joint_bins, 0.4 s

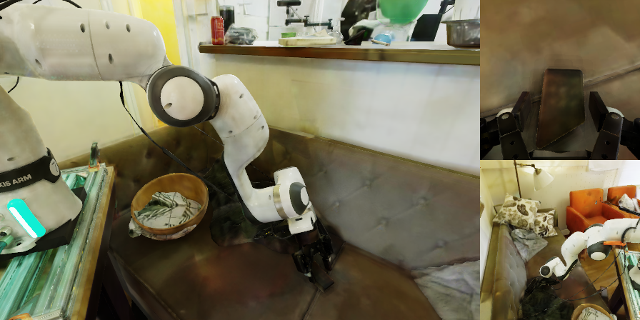R joints 1 95 -9 -59 -53 150 125, 647 -142 18, 13 -54 -83, -97 -24 1, 67. Camera 272 -497 687, 28 83 -49, 94 -34 -3

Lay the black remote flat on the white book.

128 128 128 127 126 129 131 83
